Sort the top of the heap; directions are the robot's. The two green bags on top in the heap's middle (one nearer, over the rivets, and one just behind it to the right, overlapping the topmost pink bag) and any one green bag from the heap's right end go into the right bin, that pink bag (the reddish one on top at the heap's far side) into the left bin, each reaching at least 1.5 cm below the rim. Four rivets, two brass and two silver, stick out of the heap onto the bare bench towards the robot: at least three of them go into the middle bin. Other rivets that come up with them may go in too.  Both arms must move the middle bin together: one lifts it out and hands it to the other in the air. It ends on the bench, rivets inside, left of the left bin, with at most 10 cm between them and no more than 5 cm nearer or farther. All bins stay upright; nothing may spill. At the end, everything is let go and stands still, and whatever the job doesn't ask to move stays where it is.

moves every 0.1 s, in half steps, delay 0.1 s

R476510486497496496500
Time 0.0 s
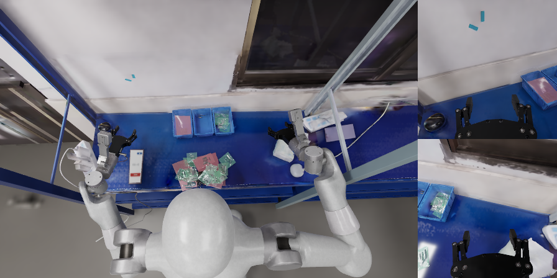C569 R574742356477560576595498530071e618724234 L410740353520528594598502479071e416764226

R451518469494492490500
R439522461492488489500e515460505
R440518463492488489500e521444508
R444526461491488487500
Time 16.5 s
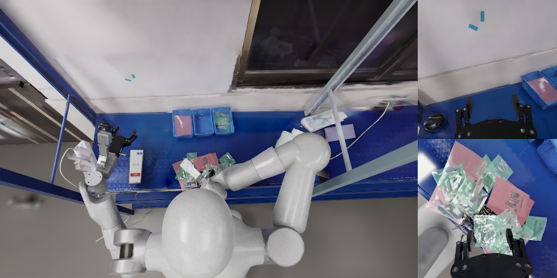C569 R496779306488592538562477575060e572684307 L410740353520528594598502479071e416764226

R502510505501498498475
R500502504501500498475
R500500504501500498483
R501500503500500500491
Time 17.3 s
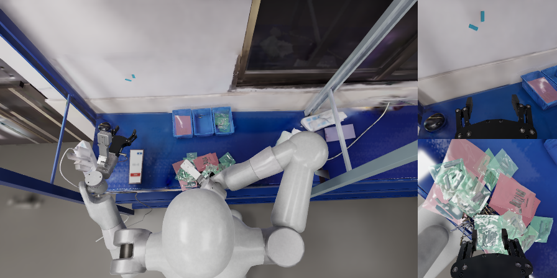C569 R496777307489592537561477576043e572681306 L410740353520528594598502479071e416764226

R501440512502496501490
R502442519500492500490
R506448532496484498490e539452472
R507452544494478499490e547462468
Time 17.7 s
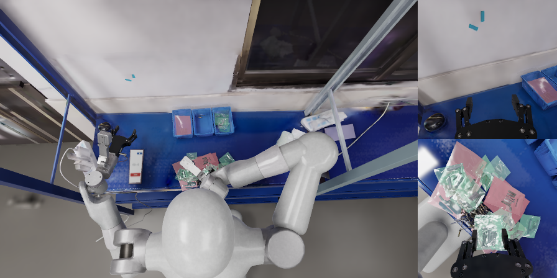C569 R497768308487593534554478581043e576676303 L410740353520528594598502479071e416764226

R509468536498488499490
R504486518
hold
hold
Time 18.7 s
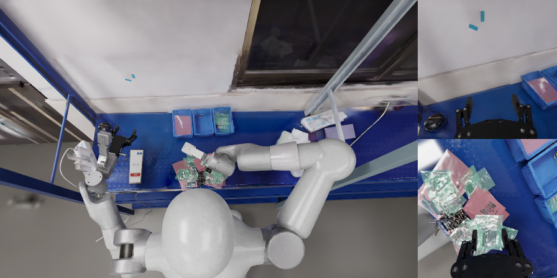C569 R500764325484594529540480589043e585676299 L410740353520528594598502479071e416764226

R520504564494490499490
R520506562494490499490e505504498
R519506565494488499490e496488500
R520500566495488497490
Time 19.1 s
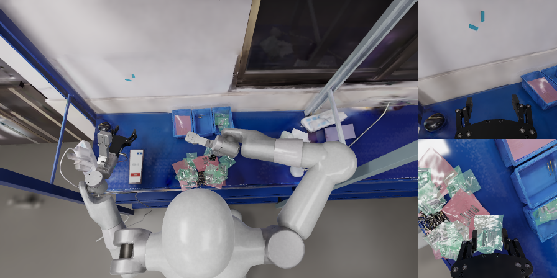C569 R504765338482596523531483594043e587678299 L410740353520528594598502479071e416764226

R518500567495488497490
R519502570496488498490
R518500567496488498490e466464505
R518500567496488498490e460466509
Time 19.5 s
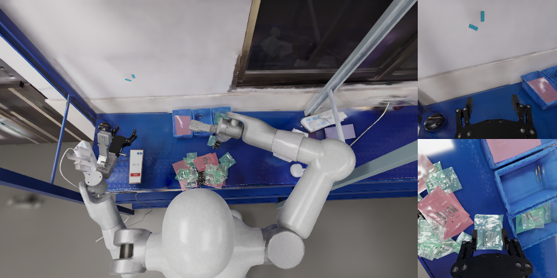C569 R507766351481597517522488597043e583675300 L410740353520528594598502479071e416764226

R520496575497486496490
R520500568497486496490
R518500567497486496490
R517502569495486497490
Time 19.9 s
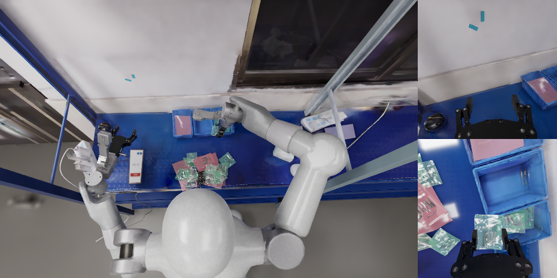C569 R511765365481597512511490599043e575672302 L410740353520528594598502479071e416764226

R518506567495488497490
R517512564496486496490e456540525
R518516563496484496490e453550526
R511520555494488499490
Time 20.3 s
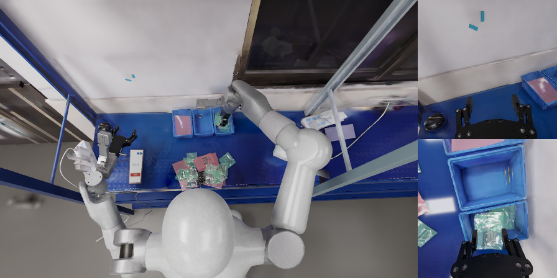C569 R515766380482598507499493600043e566677306 L410740353520528594598502479071e416764226

R506516532496494500490
R502528514
R502536505
R501540503
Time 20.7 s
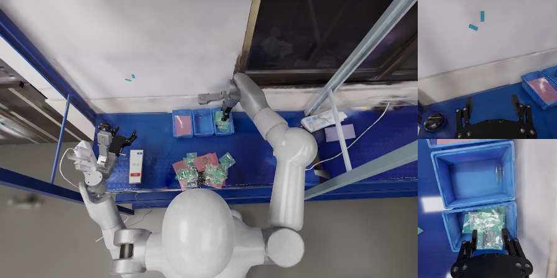C569 R516770383482598505498494600043e561683309 L410740353520528594598502479071e416764226

R501532503
R501526503
R501522503
R500520500
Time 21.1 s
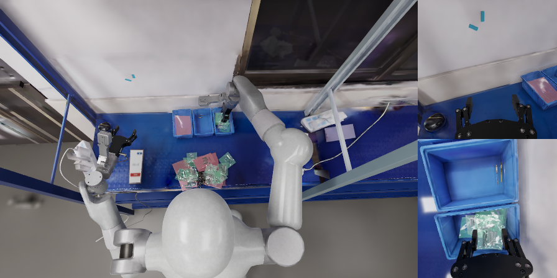C569 R516774384482598505498495600043e559686309 L410740353520528594598502479071e416764226

R500520500501498498490
R502520501
R500516500500498500514
R500512500500498500509
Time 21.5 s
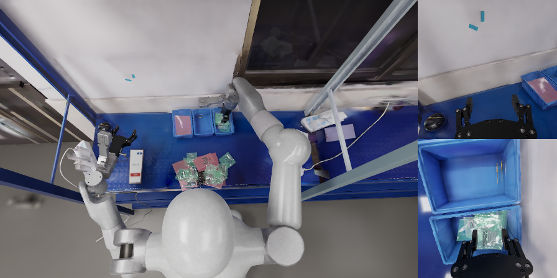C569 R516777385482598505497494600045e559688310 L410740353520528594598502479071e416764226

R500508500500500500506
R499504497
R499504497
hold
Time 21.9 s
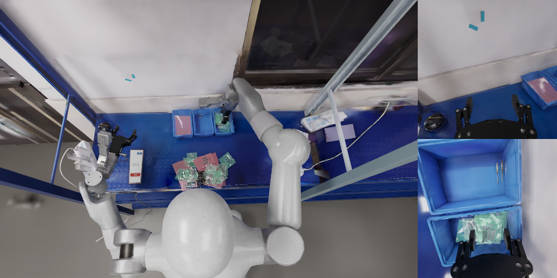C569 R516778384482598505497494600052e559688310 L410740353520528594598502479071e416764226

hold
hold
R498464486498500499500
R496428473496502500500
R493438456496506500500
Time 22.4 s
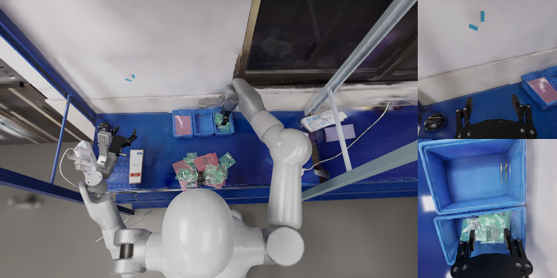C569 R516772381482598503498496600052e561685309 L410740353520528594598502479071e416764226

R489474441496510500500
R489496432494508499500
R490496435494508499508
R488498431494508499508
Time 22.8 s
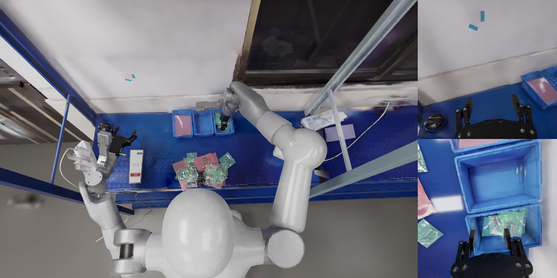C569 R514770369483599500505500600053e568678306 L410740353520528594598502479071e416764226

R488500434494506499505
R488500434494508499500e537502489
R488500431494510499500e537506489
R488504431493508501500
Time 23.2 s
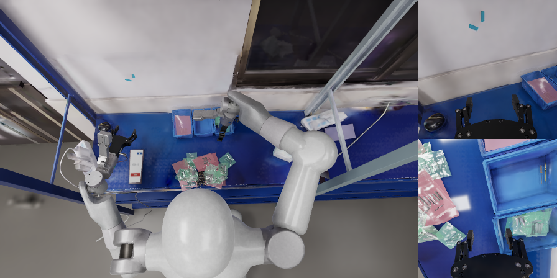C569 R511770355484599497512504599058e574676304 L410740353520528594598502479071e416764226

R489506429491506500500
R487504428491508500500
R488504431494508499500
R490506430494508499500
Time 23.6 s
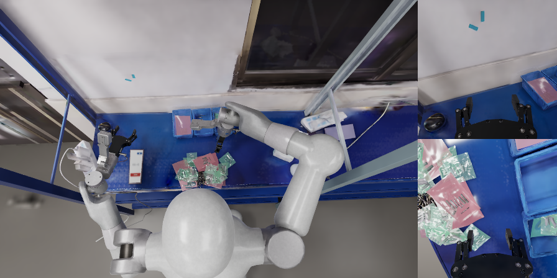C569 R508771340485599493518510598058e580678302 L410740353520528594598502479071e416764226

R489506429491508500500
R488508434491506500500e509496496
R494506459e497480496
R498500472499502497500
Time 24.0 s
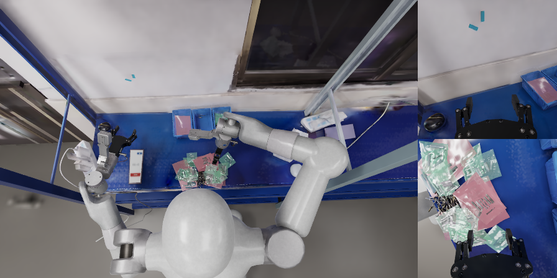C569 R507772329484598489523515596058e582679301 L410740353520528594598502479071e416764226

R494498472498504499500
R492502467
R496504473498504499500e491474496
R496502476e484460496
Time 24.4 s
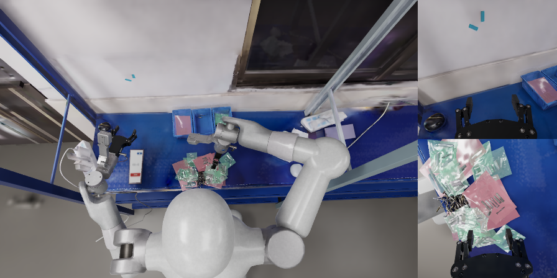C569 R505773323484598487526517595058e582677301 L410740353520528594598502479071e416764226

R501496489501500498500
R499498488
R498500486498502499500e484472496
R496500485e480464495
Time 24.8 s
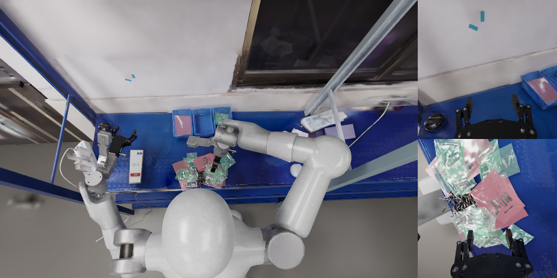C569 R505773320484598486527518594058e580673300 L410740353520528594598502479071e416764226

R499498493
R500500496
Re494490499
Re494490499
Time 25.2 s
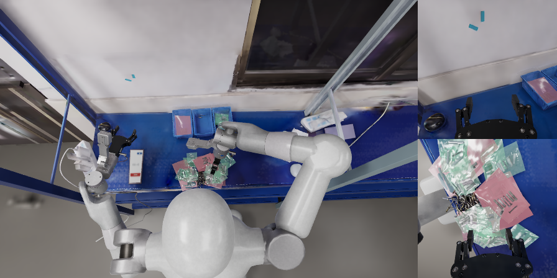C569 R505773319485598487527517595058e578669300 L410740353520528594598502479071e416764226

hold
hold
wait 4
R498522495
R497544487
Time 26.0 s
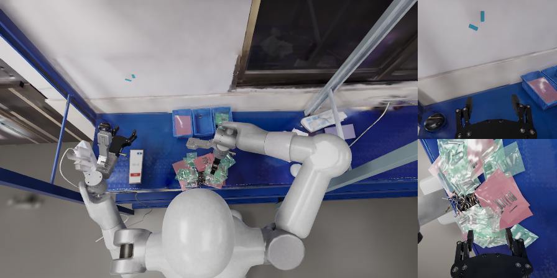C569 R504775319484598488527516595058e578670300 L410740353520528594598502479071e416764226

R501546485
R501534489
R500516496498500499477
R501506498498500499477e492496503
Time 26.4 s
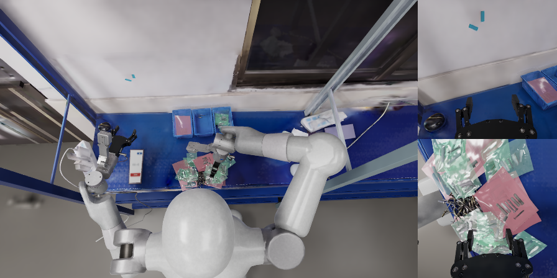C569 R504781317485598487527517595052e577672301 L410740353520528594598502479071e416764226

R501502503500500500484
R501500503500500500490
R502500501500500500490
R502500501500500500491
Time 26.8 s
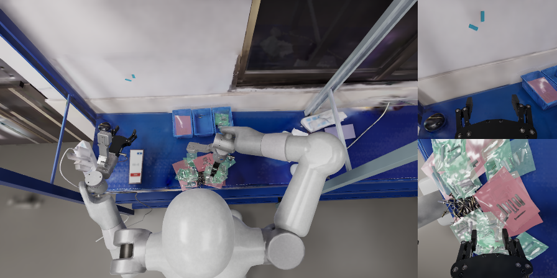C569 R504781317485598486527518595045e576671301 L410740353520528594598502479071e416764226

R501478498
R501454494
R500440504504498500490
R501440516506494501490
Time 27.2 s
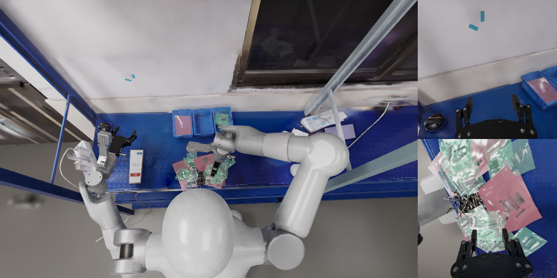C569 R505774317485598486526517595045e577668299 L410740353520528594598502479071e416764226

R504444536512486504490
R506448550516480504490e503462477
R503468535512490504490e498472486
R502488514
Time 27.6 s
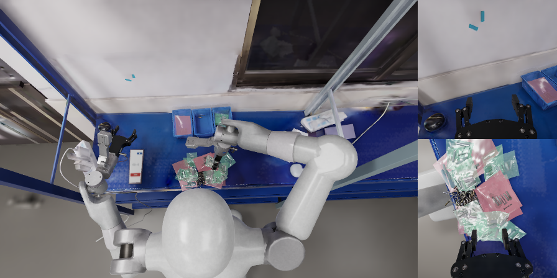C569 R505765324484598493516510598045e578662296 L410740353520528594598502479071e416764226

hold
hold
hold
R508500529503496499490
R518502558504494500490
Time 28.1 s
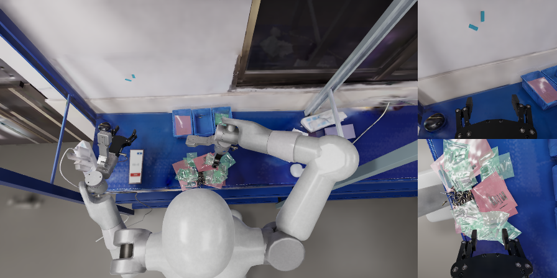C569 R506765325484599493515509598045e578661296 L410740353520528594598502479071e416764226

R519502565506494501490
R520504564504494500490
R520504568504494500490e502526514
R519504565504496500490e506532514
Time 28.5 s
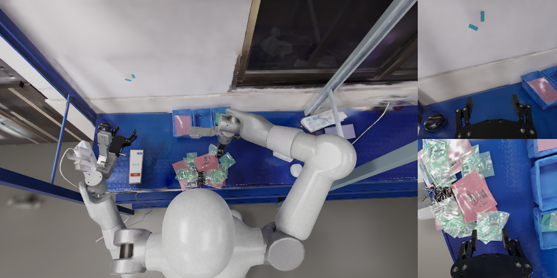C569 R511765341485599498509504600045e576663297 L410740353520528594598502479071e416764226

R517506560503496504490
R518506567505494503490
R519506565504494500490
R518506563504494500490e496532516
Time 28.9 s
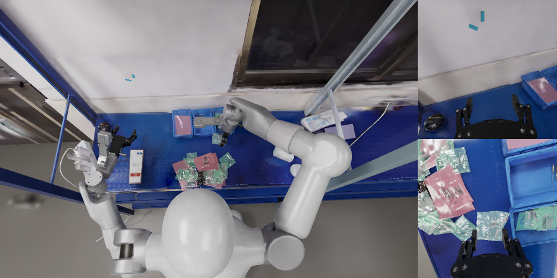C569 R514765353483599500505501600045e576667300 L410740353520528594598502479071e416764226

R520506568506494501490e498538517
R517508560503496504490
R520510564504494502490
R517512564504492500490
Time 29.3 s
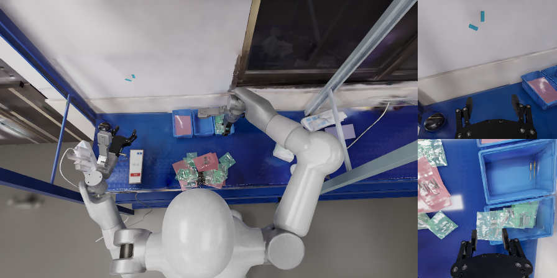C569 R517765366482598503500497600045e574672303 L410740353520528594598502479071e416764226

R518514558504494500490
R510510534e495528511
R505524516e503532508
R499534506
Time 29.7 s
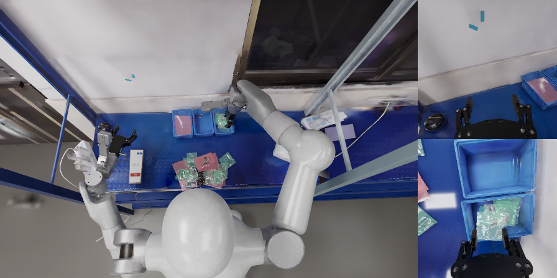C569 R520768374482598505497495600045e571677305 L410740353520528594598502479071e416764226

R504536504
R502528505
R500524504
R501520503
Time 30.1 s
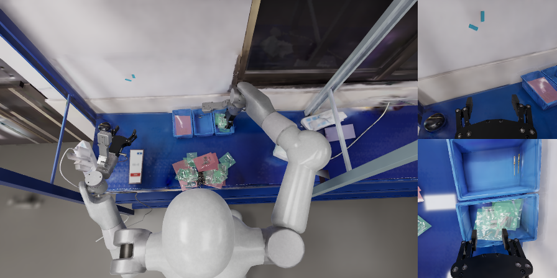C569 R520773375482598504497495600044e570681306 L410740353520528594598502479071e416764226

R501518503
R501518503
R501518503
R501514503500498500514
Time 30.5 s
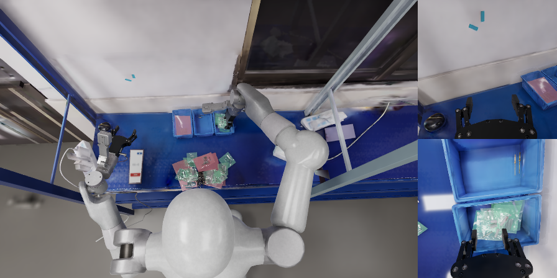C569 R520776376482598504497495600045e570683307 L410740353520528594598502479071e416764226

R502510501502498501509
R500506500500500500506
R501504498
hold
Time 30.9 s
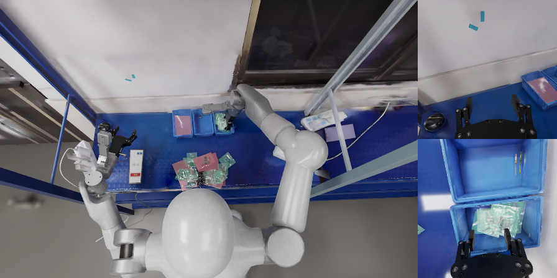C569 R520777376482598505496495600053e569683307 L410740353520528594598502479071e416764226

R499504497
hold
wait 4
R500468491500504500500
R500436482499508502500
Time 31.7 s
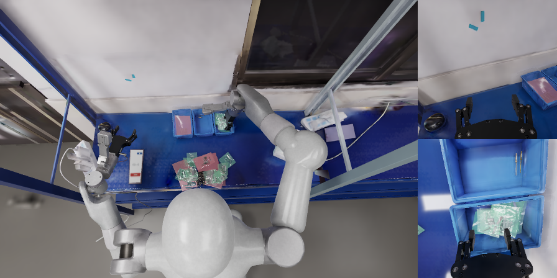C569 R520776375483598504497496600053e571682306 L410740353520528594598502479071e416764226

R499442475501520507500
R499470470500532509500
R502494456497536510500
R499496453497536510500
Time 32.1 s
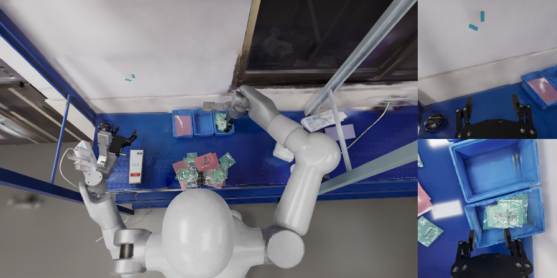C569 R520770368479597507518497598053e579679303 L410740353520528594598502479071e416764226

R500498451496536512510
R498500450496534512510e563532473
R499506448495534511507
R498508445495536511500
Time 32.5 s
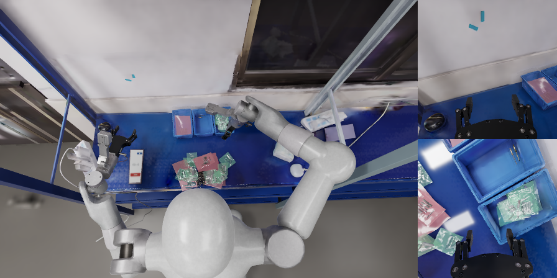C569 R519769358474596512546502589062e592684297 L410740353520528594598502479071e416764226

R500508446495536511500
R500510446495534511500e542522470
R501510449495536511500e535506471
R504506453497536510500
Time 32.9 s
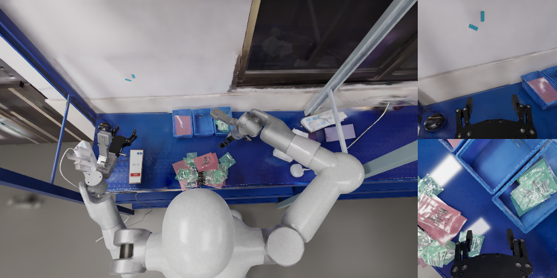C569 R518771348470594515564509576062e599689292 L410740353520528594598502479071e416764226

R503506454498536508500
R502510452496536509500
R500510451496534509500
R502510452497534510500
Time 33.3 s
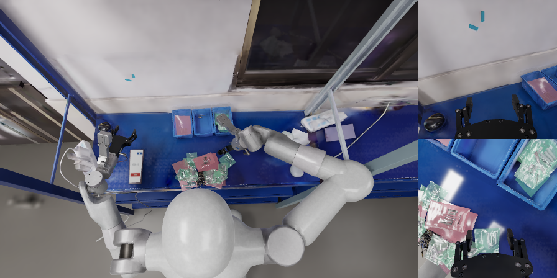C569 R518773338469592522583515554062e605690286 L410740353520528594598502479071e416764226

R499510448497536510500
R500512446496536509500
R499510453496532509500
R500510460496528507500
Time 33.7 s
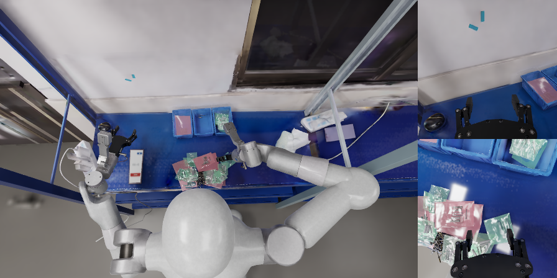C569 R518774329468591527591522534062e609692282 L410740353520528594598502479071e416764226

R501508467497522505500e513528482
R501504480496512503500e511526487
R500506482496510504500
R501504485498512504500
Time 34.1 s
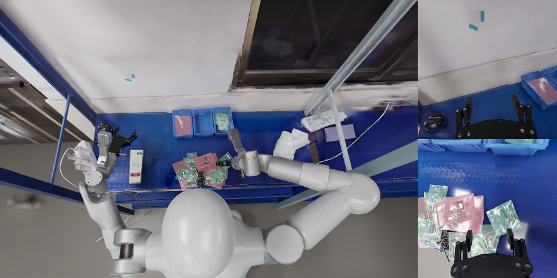C569 R518775325469591529594525524062e611696279 L410740353520528594598502479071e416764226

R502504483498512504500
R501502485498512504500
R501504485499512502500
R499504484499510502500e504522491
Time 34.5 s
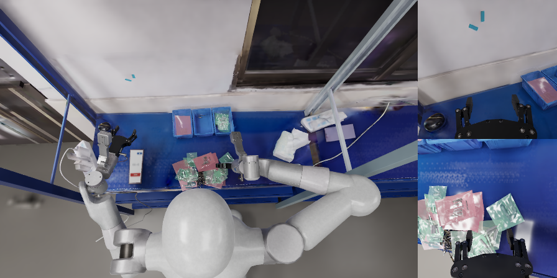C569 R517776321470590531595527515062e612698278 L410740353520528594598502479071e416764226

R500504487499508502500e505524489
R501504494
hold
hold
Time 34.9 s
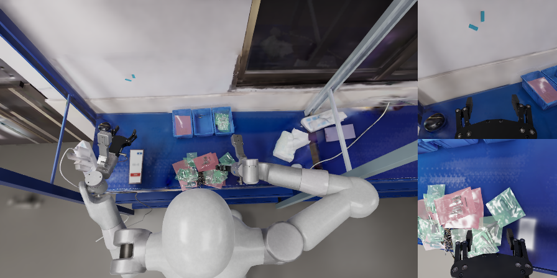C569 R517777320470590531595528512062e612700278 L410740353520528594598502479071e416764226

hold
R497520501
R495542502
R492544494
R492532494
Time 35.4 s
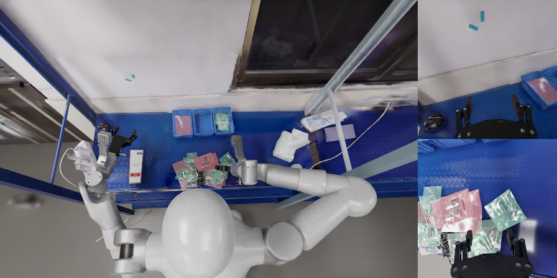C569 R517782320470590532595527512062e611702278 L410740353520528594598502479071e416764226

R495516497497498501473e498522499
R496506498499498502473e500518496
R499504497500500500481
R501502498500500500488
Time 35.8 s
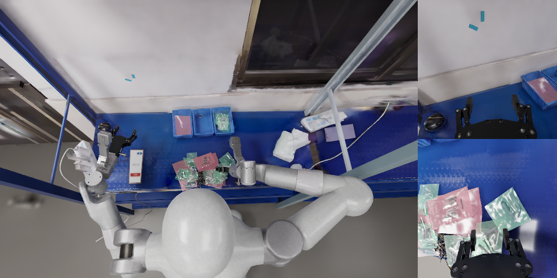C569 R516784320470590531595528512048e611705279 L410740353520528594598502479071e416764226

R501502498498500499488
R501502498498500499488
R499476497
R501450498
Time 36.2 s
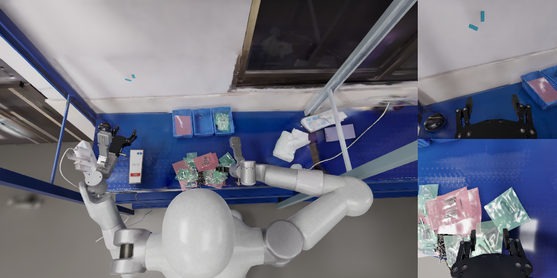C569 R516783319470591530595528512048e611704279 L410740353520528594598502479071e416764226

R498432517506496501490
R500430531510494503490
R500430549514490503490e509496487
R501432561516488504490e508500488
